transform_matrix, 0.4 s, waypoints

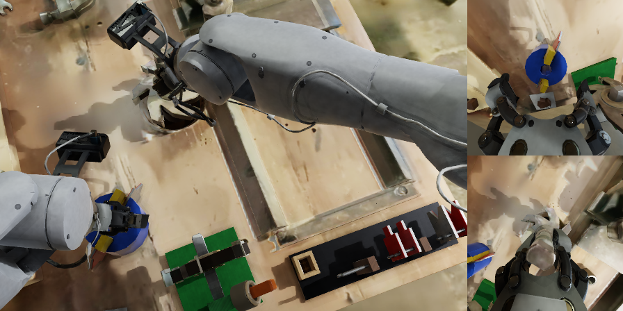R 624 44 110, 48 33 -81, 57 -82 0, 32. L 405 200 102, 14 -6 -99, -35 -94 0, 119. Camera 223 42 798, 30 -9 -95, -29 -96 0
right matrix: 0.667 0.569 0.480 0.624 0.462 -0.822 0.333 0.044 0.584 0.000 -0.811 0.110; gripper: 0.032
left matrix: 0.926 -0.348 0.144 0.405 -0.343 -0.937 -0.058 0.200 0.155 0.004 -0.988 0.102; gripper: 0.119

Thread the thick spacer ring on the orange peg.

right matrix: 0.668 0.567 0.482 0.625 0.458 -0.824 0.335 0.044 0.587 -0.003 -0.809 0.144; gripper: 0.027
left matrix: 0.926 -0.349 0.144 0.405 -0.344 -0.937 -0.058 0.200 0.155 0.004 -0.988 0.101; gripper: 0.120
